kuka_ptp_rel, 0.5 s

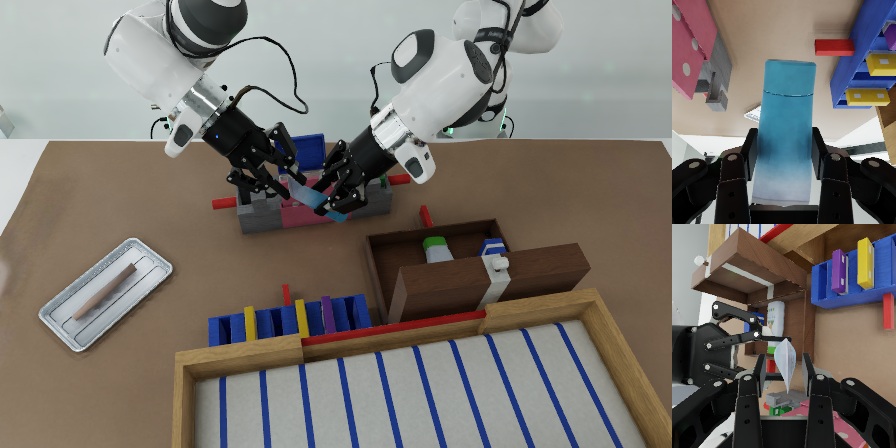R joints 42 -10 -18 -131 62 147 -24, 527 -82 266, 29 71 -64, 16 -69 -71, 38. L joints -16 6 -23 -115 -48 144 -100, 525 -38 225, 11 -67 -73, 99 17 0, 45. Camera 1060 -13 860, -60 1 -80, 1 100 0

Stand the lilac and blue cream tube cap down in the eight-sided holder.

R: PTP_REL {A1 -0.14, A2 -0.02, A3 0.07, A4 -0.14, A5 0.08, A6 0.30, A7 0.17}
R: GRIP(0.0)
L: PTP_REL {A1 0.01, A2 0.03, A3 0.02, A4 0.13, A5 0.00, A6 -0.07, A7 0.05}
L: GRIP(5.2)
